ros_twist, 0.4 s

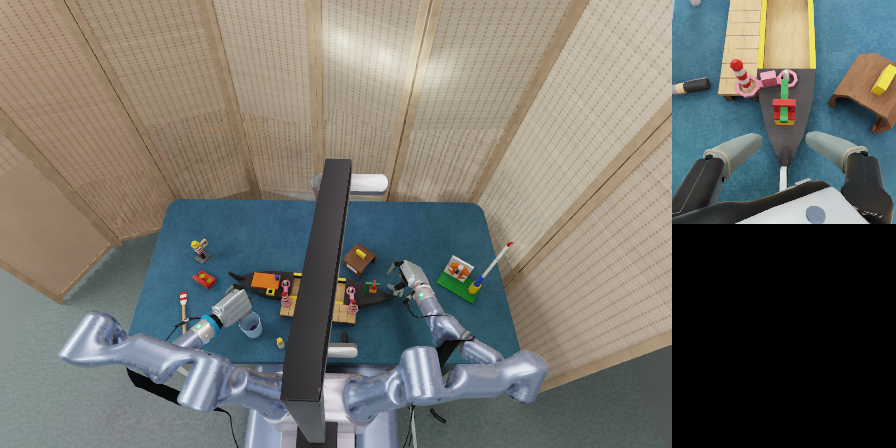R 378 -223 178, 4 66 -75, 100 -8 -3, 34, tips 3 71 132, 5 128 139, -7 87 84, -25 86 81, -44 91 80. L 285 283 199, 58 31 -75, 50 -86 3, 14, tips -1 74 134, 1 114 141, 11 83 87, 29 83 82, 48 89 80. Camera -164 -31 1333, 55 0 -83, 2 -100 2

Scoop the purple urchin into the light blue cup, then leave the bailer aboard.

right_twist: {linear: {x: 0.000, y: 0.000, z: 0.000}, angular: {x: 0.00, y: 0.00, z: 0.00}}
right_gripper: {position: 0.040}
right_thumb: {thumb_x: 0.000, thumb_y: 0.000, thumb_z: 0.000}
right_index: {index_x: 0.000, index_y: 0.000, index_z: 0.000}
right_middle: {middle_x: 0.000, middle_y: 0.000, middle_z: 0.000}
right_ring: {ring_x: 0.000, ring_y: 0.000, ring_z: 0.000}
right_little: {little_x: 0.000, little_y: 0.000, little_z: 0.000}
left_twist: {linear: {x: -0.015, y: -0.016, z: 0.008}, angular: {x: 0.17, y: -0.17, z: 0.01}}
left_gripper: {position: 0.000}
left_thumb: {thumb_x: 0.000, thumb_y: 0.000, thumb_z: 0.000}
left_index: {index_x: 0.000, index_y: 0.000, index_z: 0.000}
left_middle: {middle_x: 0.000, middle_y: 0.000, middle_z: 0.000}
left_ring: {ring_x: 0.000, ring_y: 0.000, ring_z: 0.000}
left_little: {little_x: 0.000, little_y: 0.000, little_z: 0.000}
